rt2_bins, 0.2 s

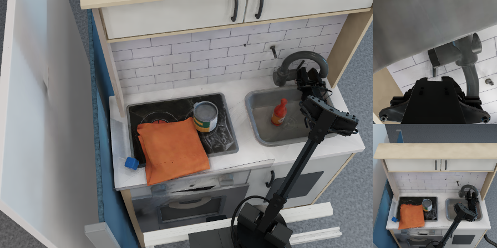R 373 -264 55, 99 -8 8, 5 94 34, 21. Camera -186 214 886, 50 -13 -86, -24 -97 0

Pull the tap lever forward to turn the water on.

0 134 129 128 128 128 128 144
